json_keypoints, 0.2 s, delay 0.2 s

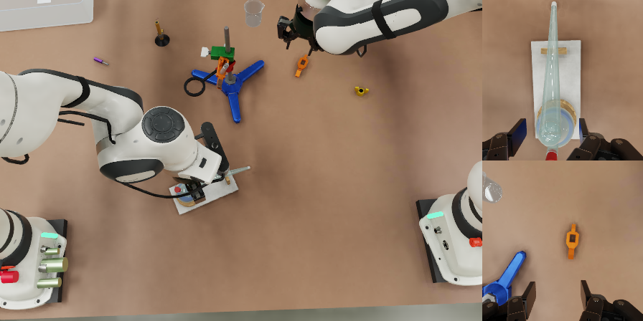R 454 -177 153, 11 6 -99, -35 -93 -9, 57. L 120 116 84, -1 2 -100, -93 -36 0, 65. Camera -185 -6 1067, 34 0 -94, -5 -100 -2
{"right": {"points": [441.5, -184.4, 272.6, 467.6, -141.7, 157.0, 441.0, -213.2, 149.9]}, "left": {"points": [121.0, 114.2, 204.0, 80.4, 100.8, 84.1, 159.4, 131.7, 83.9]}}

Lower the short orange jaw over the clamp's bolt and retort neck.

{"right": {"points": [452.7, -195.8, 220.4, 484.6, -164.0, 102.9, 454.8, -233.5, 100.4]}, "left": {"points": [120.6, 115.6, 205.7, 80.4, 102.5, 85.7, 159.3, 133.3, 85.7]}}
